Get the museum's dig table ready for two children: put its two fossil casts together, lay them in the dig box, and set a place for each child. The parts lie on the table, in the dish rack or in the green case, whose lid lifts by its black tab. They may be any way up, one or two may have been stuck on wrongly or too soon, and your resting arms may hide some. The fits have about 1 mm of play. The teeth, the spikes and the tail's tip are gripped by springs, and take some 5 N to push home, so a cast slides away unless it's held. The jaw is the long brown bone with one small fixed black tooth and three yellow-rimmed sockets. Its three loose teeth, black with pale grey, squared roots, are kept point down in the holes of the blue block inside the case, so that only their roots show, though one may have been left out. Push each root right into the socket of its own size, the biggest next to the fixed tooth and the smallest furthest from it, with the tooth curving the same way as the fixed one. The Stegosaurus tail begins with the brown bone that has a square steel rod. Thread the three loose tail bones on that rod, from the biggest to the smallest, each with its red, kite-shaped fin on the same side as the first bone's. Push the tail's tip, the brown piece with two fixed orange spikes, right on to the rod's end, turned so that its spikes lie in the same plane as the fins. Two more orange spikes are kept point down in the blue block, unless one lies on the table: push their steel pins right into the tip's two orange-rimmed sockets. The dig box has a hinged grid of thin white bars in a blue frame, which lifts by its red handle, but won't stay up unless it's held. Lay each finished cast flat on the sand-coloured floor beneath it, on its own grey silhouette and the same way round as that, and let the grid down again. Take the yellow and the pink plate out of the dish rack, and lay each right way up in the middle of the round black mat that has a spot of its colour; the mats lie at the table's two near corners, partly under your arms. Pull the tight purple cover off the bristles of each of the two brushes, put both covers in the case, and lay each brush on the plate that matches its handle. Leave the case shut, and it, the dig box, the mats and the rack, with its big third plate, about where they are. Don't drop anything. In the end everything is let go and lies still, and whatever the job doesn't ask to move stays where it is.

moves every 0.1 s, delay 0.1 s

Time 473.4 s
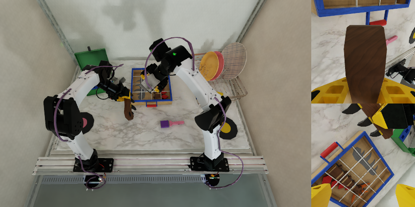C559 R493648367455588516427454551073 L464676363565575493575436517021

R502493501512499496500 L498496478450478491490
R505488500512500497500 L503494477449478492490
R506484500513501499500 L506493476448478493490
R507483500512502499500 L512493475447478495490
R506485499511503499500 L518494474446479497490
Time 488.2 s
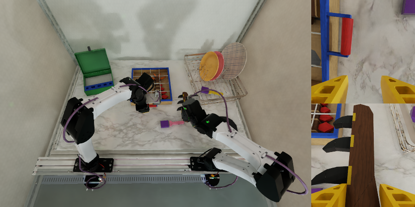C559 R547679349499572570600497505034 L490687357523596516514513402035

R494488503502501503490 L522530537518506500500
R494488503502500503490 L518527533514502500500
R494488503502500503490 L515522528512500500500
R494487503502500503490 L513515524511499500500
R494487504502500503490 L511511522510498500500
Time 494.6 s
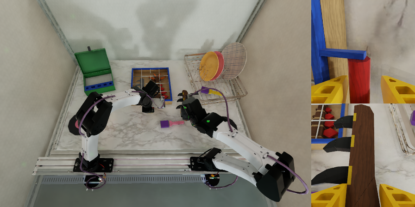C559 R546676349497570571600500504034 L497706367524594525504525403035

L506489507503499496500
L500498501501500500500
L499498501
L500497502
L499497502
L500497502
L500497502
L499497502
L500497502
L500497502
L500497502
L500497502
L500497502
L500497502
L499497502
L500497502501500500495
L500497502501500500495
L499497502501500500490
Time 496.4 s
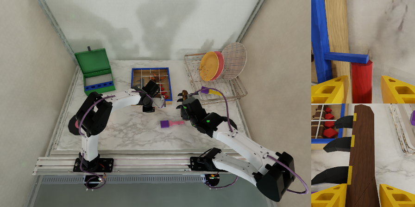C559 R546676349497570571600500504034 L498706368526593526504526403033

L499498501501500501490
L498498500500500501490
L498498500500500501490
L498498500500499501490
L498498499500500501491
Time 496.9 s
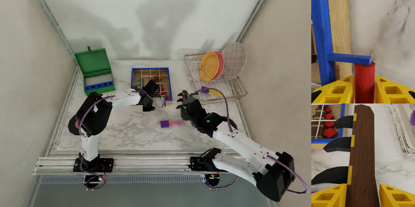C559 R546676349497570571600500504034 L498705368526593527505527404018

L498498499500500501495
L498498499500500501495
R500503498498498499490 L498479501505500502495
R501506496496497498490 L499460503510499503505
R501506496496497499490 L498440508516499503500
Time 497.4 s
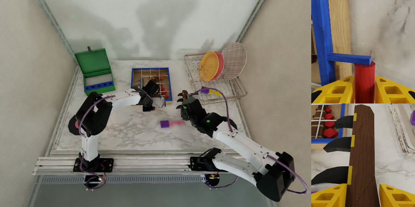C559 R546676349497570571600500504034 L498705368526593527505527404018

R500505497496497499490 L497424512521499503500
R500505497496497499490 L496415518524499502500
R500505497496497499490 L496413522526499502500
R500505497496497499490 L492415530526497502500
R500505497496497499490 L488415537526496502500
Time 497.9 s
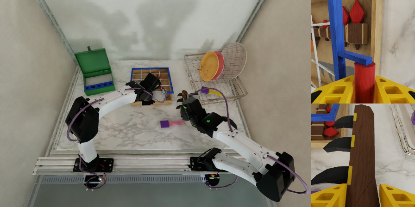C559 R546676349497571571600500505034 L498682373525585546504547412018

R485508519498497500490 L491419546528496501500
R470511541500498501490 L496423553529496500500
R456516561 L496426557529496500500
R449517571502498503490 L495428560529496500500
R448514573503498504490 L494435561527496500500
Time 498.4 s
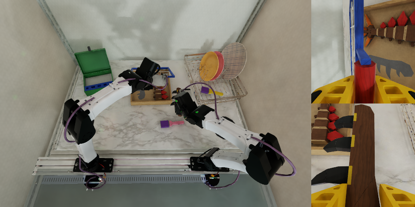C559 R535682362499574567600496505034 L497653390524565572504574432018

R448509575505498505490 L494440561526496500500
R445510571505500505490 L493445562525496500500
R445516564504501504490 L492449562525496500500
R446521551500502501490 L495458555522498499500
R447525540498502498490 L498464548519500498500
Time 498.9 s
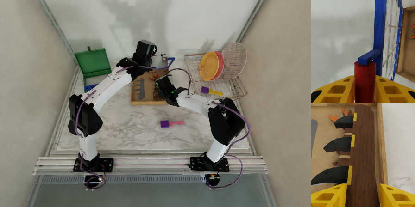C559 R516685387497571571600500505034 L496637408523546586503588452018

R442524527497502497490 L499473536515500498500
R442526516496502495490 L499478528512500498500
R447530509495503494490 L499484518508499496500
R452533506494503493490 L499486513506499495500
R475543502494504493490 L499488509505499496500
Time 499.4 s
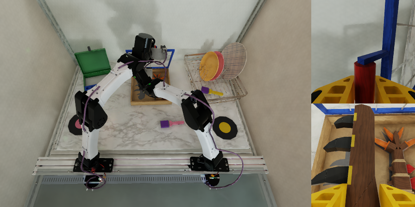C559 R486686400493568573600503506034 L496631418523535591503593463018

R495551499495504493490 L499488509505499497500
R512550496494504492490 L498493504502499499500
R515544498495504493490 L497498499500500501500
R513538499496502493490 L497498500
R512536499496501492490 L497498500
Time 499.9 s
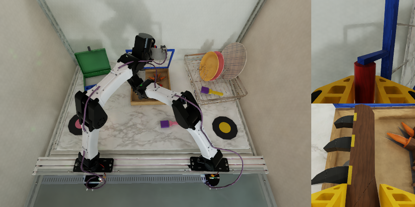C559 R479691401494569572600503505034 L496631418523535591503593463018

R511534500496501493490 L497498500
R511533500496501494490 L497498500
R508527502497501496490 L497498500
R505521505498501498490 L497498500
R505521505498501498490 L497499500
R505521505498501498490 L497498500
R505521504498501498490 L497498500
R504521504498501498490 L497498500
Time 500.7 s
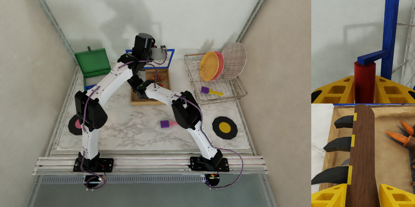C559 R480692401495569572600502505034 L496631418523535591502593463018

R503519503 L497498500
R503517503 L497498500
R503515503 L497498500
R502514502 L497498500
R502514502 L498499500
R503514503 L497499500
R503514503 L498499500
R503514503 L498499500
R502514502 L497499500
R502514502 L498499500
R502514503 L498499500
R503514503 L498499500
R508534504497498497490 L498499500
R513554505495496496490 L498499500
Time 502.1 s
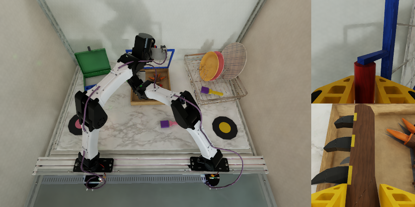C559 R480694401495569572600502505034 L496631418523535591502593463018

R513560504495495496490 L498499500
R513561503495495496490 L498499500
R509549502496496498490 L498499500
R503535502498496500490 L498499500
R501524502498498501490 L498499500
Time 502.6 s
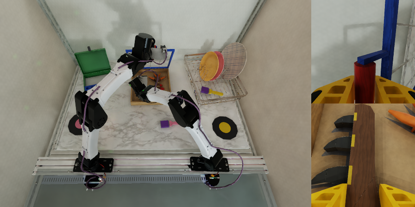C559 R482706402494570571600500508034 L496631418523535591502593463018

R504524500497499501490 L498499500
R501513498499500500490 L498499500
R496502498501500500490 L498499500
R497502497 L498499500
R500503500
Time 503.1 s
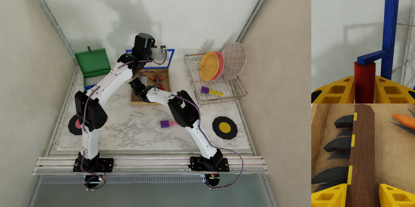C559 R481706402493569572600502508034 L496631418523535591502593463018

R500503500 L498499499
R500503500
R500503500
R500503500
R500503500
R500503500
R500503500
R500503500
R500503500
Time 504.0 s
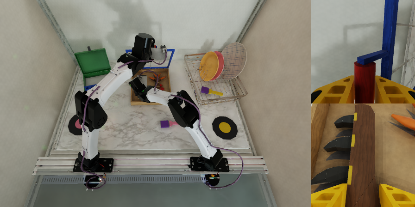C559 R481706403494569572600502507034 L496631418523536591502593463018

R500503500
R500503499
R500503499
R500504499
R500504499
R501504499
R501503499
R501503499
R501503499
R501503499500500499514
R501503499499500499513
R501503499499500499511
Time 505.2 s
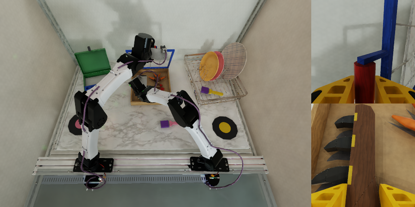C559 R481706403494568573600502507040 L496631418524536590502593463018

R501505498
R502507497
R502508496497499498500
R505488495497499498500 L501496500501499499500
R507467494497499497500 L503494499
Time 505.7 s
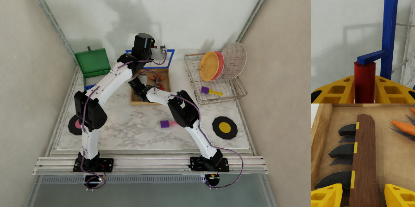C559 R481704404493567574600503507046 L496632418524536590502593463018

R521461491494498496500 L502494499
R536458488492497495500 L502494499
R554460486494497497500 L502494499
R567469484497496499500 L502494499
R577483481497497499500 L502494499
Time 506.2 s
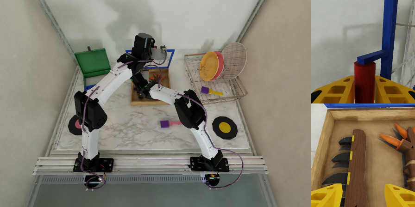C559 R488692401494567574600502507046 L496632418524536590502593463018

R573488481498496501500 L502494500
R562485469498494502500 L502507482494498499500
R555481457499494502500 L503521466488497499500
R550480440497496501500 L503534449482497499500
R548484429496498499500 L503543441479497499500
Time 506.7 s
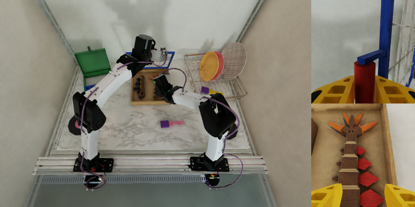C559 R517688390497569573600500504046 L496634412524542587502590456018

R548487426495499499500 L504549440477499499500
R552494425493499497500 L506553440476500498500
R552498425492500496500 L505558442476500499500
R552502425491500495500 L505562442475500499500
R547507433490500494500 L504566445474500499500
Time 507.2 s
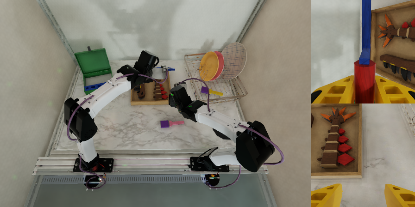C559 R534677367495566575600503504046 L497651391524564573503575434018

R543512440489500493500 L503570447473499499500
R534518452489500493500 L506577453473499499500
R528522460489499492500 L509585459473500498500
R520523470489498492500 L504583466474499499500
R515522477490497491500 L501582472474498499500
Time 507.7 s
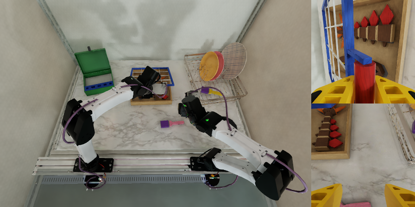C559 R544673352496566575600503503046 L498673376525579556504557418018

R512521482491498493500 L501578477475498499500
R511520483492498494500 L501578478476498500500
R507513488494499496500 L500572482478498500500
R503508493496498498500 L500565485480498500500
R503508493496498497500 L499560487482498500500
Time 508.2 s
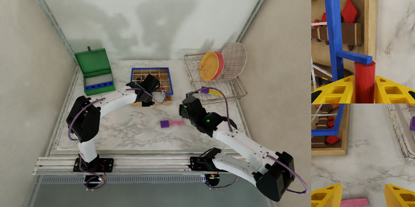C559 R545674351497567574600502503046 L498689370526588539504539408018

R503508493496498497500 L499557489484498500500
R503508493495498497500 L499553490485498501500
R503507493496498498500 L499550490486498501500
R503506492496498498500 L499545491488498501500
R503506492496498498500 L499540492490497501500
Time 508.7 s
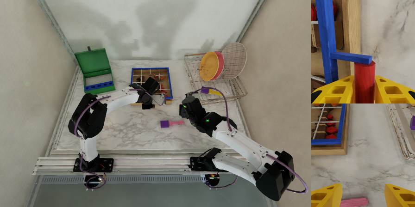C559 R545674351497568573600501503046 L498698368526592530504529405018

R503506492496498498500 L498536493491499501500
R503506492496498498500 L498535493492500501500
R503506492496498498500 L499535493492499501500
R503506492496498498500 L499535493492498501500
R503506493496498498500 L500528495495499501500
R503505493496498498500 L502521498497500501500
R502504494497499499500 L502521498497500501500
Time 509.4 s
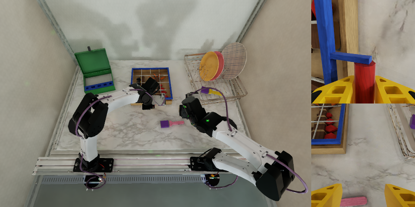C559 R546675351498569573600501503046 L498699368526592529505528404018

R501503495 L501521498497500501500
R501502496 L501521498497500501500
R500502496 L501521498497500501500
R500502496 L501521498497500501500
R500502496 L502521498497500501500
R500502496 L501521498497500501500
R500502496 L502519498
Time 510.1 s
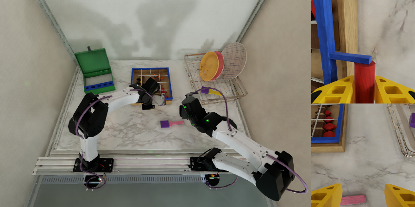C559 R546675350498569572600500503046 L498700368526592528504528404018

R500501497 L502517498
R500501498 L501516498
L501516498
L501516498
L501516498
L501516498
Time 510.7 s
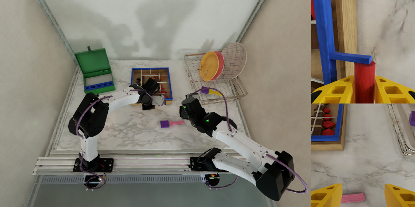C559 R546676350499570571600499503046 L498701368526592528504528404018

L501514499
L501509499
L501503499
hold
hold
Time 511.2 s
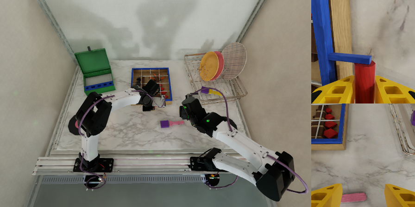C559 R546675349497570571600500504046 L498705368525593527504526404018

hold
L501500499500500500517
L501500500500500500517
L502500499500500500512
L503500497
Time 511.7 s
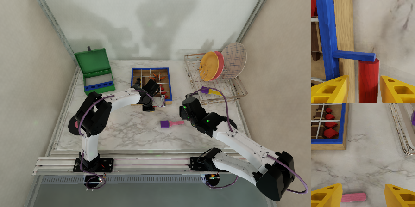C559 R546675349497570571600500504046 L498704369525593528505527404033

L503500497
L503500497
R519496523502506497500 L497483490498500500500
R538491545505513493500 L492467483497500501500
R551486563507518492493 L488459482497500501500
R547479570510517492493 L487451482
R545474571513516492493 L491454487
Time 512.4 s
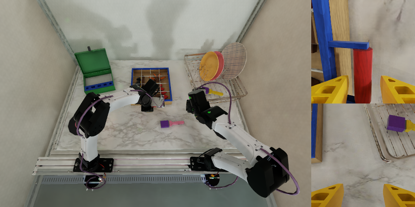C559 R561675362515571569599493486040 L494700366522594526504526403034

R546472572514516492500 L494461489
R550472572514518490494 L497472490
R553473572514519490500 L499477490498500498500
R554473571513520489494 L501478491499500497500
R556475569513520489500 L502477492499501497500
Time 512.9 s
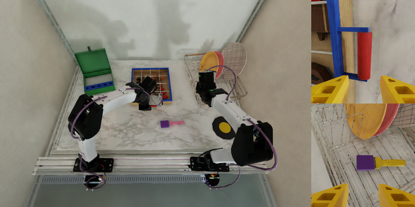C559 R577670385534563570593487466031 L492696365521594526505525403034

R547485561511515492500 L505480495501501496500
R538497554509509495500 L508482496502502496500
R528505541507505496500 L508482496502502496500
R522507534506502497500 L508482496502502495500
R515504526506501498500 L508482496501501495500
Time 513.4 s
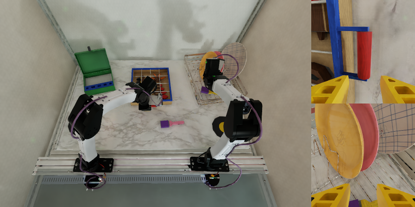C559 R592669404548556567586484452029 L492696365521594526505525403034

R510500522506500499500 L508482496501501495500
R506497518506500500500 L508482496501501496500
R503497516506501501500 L508482496501501496500
R503499514505501501500 L508482496501501496500
R503500513504500500500 L508482496501501496500
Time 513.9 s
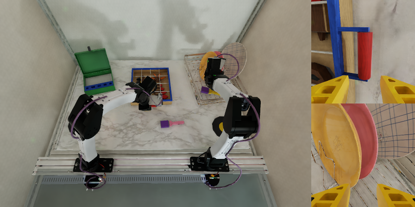C559 R595669407549554568586484451029 L492696365521594526504525403034

R500499508503501499500 L508482496501501496500
R498496505503502498500 L508482496501501496500
R498496505503502498500 L508482496501501496500
R501496505503503498500 L508482496501501496500
R501497505503503498500 L507482496501501496500
R501496505503503498500 L505484497501501496500
R501497505503502498500 L504488496
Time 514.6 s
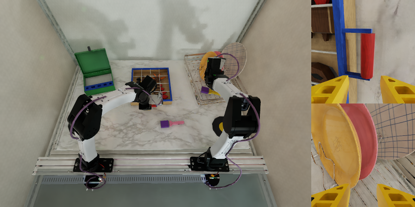C559 R595669407550554568585484451029 L493694366522594527505527404034

R501497505503502499500 L503494495
R501497505503502499500 L503496495
R501497505503502498500 L503496495
R501497505503502498500 L503496495
R501497505503502499500 L503496495
R501497505503502499500 L503496495
R501497505503502499500 L503496495
R501497505503502498500 L503496495
R501497505503502499500 L503496495
R501497505503502499500 L503497495
R500497505503502499500 L503497495
R500497505503502499500 L503498495
R500497505503502499500 L503497495
R511503516504503497500 L503497495
R521509526505504495500 L503498495
R520515531504502497500 L503497495
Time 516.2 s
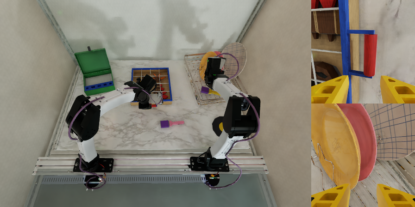C559 R595669409551553568585484450029 L493693366524593528505528404034

R516518529503499499500 L503497495
R514511523503498500500 L503498495
R511505522504498500500 L503498495
R509505521504497500500 L502498495
R510508520503498500500 L503497495
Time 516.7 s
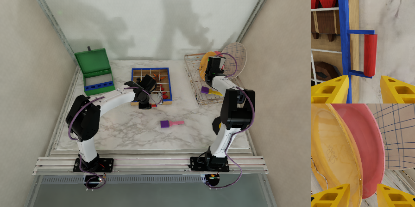C559 R600674417552551569584484448029 L493693366524593528505528404034

R508509515502498501500 L503498495
R506507511503499502500 L503498495
R504504508502499502500 L503498495
R503503508 L503498495
R499502503500498501500 L503498495
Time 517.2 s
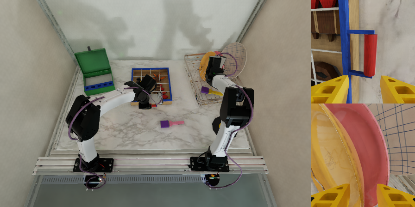C559 R601676419552551569584484448029 L493693366524593528505528404034

R495502499498498501500 L502498496
R495503499 L502498497
R497503498 L502498498
R499502499 L501499498
R499502499 L501500498
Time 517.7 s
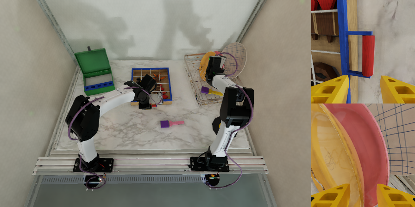C559 R601676419552551569584484449029 L493692365525593527505527404034

R499501499 L501500498
R499501499
R499501499
hold
hold
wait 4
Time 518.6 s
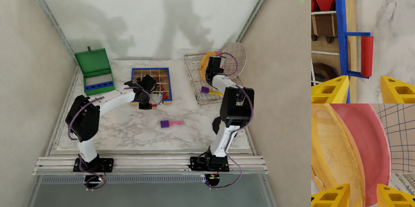C559 R601677419551552568585484449029 L494692365525593527504527404034

hold
R500499500501500500491
R501500500500500500491
R501500500500500500484
R500500500500500500486
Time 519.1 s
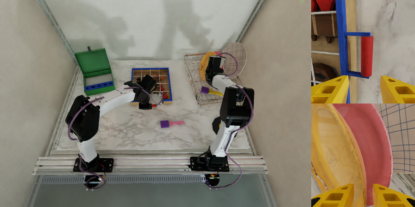C559 R601677419550553569585484450017 L494692365525593527504527404034

R500500500500500500490
hold
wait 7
R500492498502501493497
R499484495503501487497
R508470494503503487498
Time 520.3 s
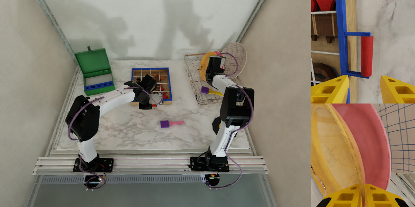C559 R601677419551552568585483450004 L494692365525593527505527404034

R516457493502505488498
R516448496502503493498
R513442499503501496498
R513438498504501497498
R514441496503501498498
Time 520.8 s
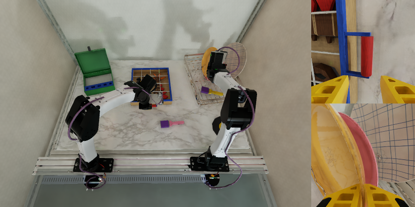C559 R602665419553548569584476452004 L494692365525593527505527404034

R515448498499501498498
R515455501496501499498
R515446492498503503498
R515443484500504507498
R512465458498507516498
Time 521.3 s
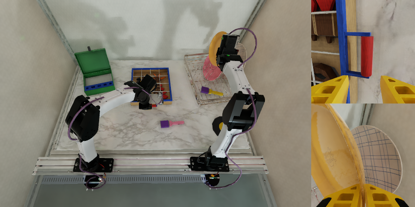C559 R606639419554545571584479450004 L494692365525593527505527404034

R508484435497509524498
R504499416497511531498
R501501409501512535498
R499506409503513538498
R497512413503513539498
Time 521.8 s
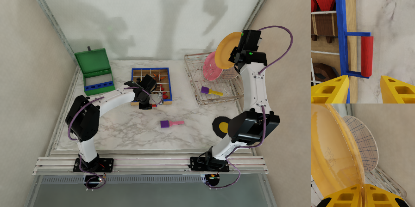C559 R610629393546559566580503441004 L494692365525593527505527404034

R494517417502512540498
R491519419502511541498
R489519420502510542498
R486517421503509543498
R483524424503507541498
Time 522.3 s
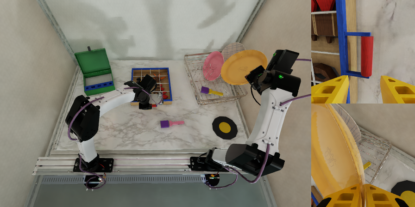C559 R613629358529572563557540428004 L494692365525593527505527404034

R479532427502504540498
R476548438503501538498
R475558449505499535498
R480568468507495526498
R488569481509494516498
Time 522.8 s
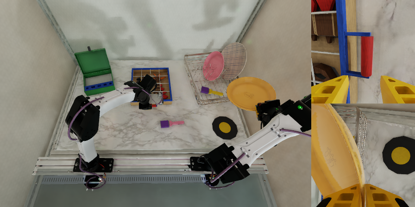C559 R612644327509578562520560422004 L494692365525593527505527404034

R492570490510493510498
R497569492510495505498
R502572492510496504498
R503575491509497505498
R503572493509498505498
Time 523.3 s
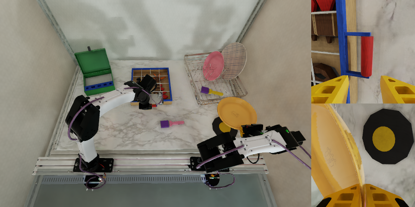C559 R609676318494576565507565424004 L494692365525593527505527404034

R503567494508498503498
R502549499508497499498
R502535503507497497498
R501521506507497497498
R498514506507498499498
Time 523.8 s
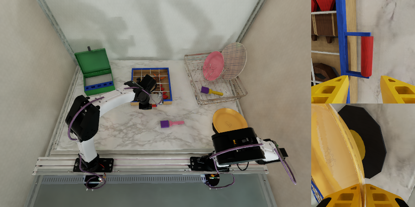C559 R610699314491575566504567426004 L494692365525593527505527404034

R495509506506500502498
R492505506506501505498
R490504505506501506498
R489503505506500506498
R492501504503500505498
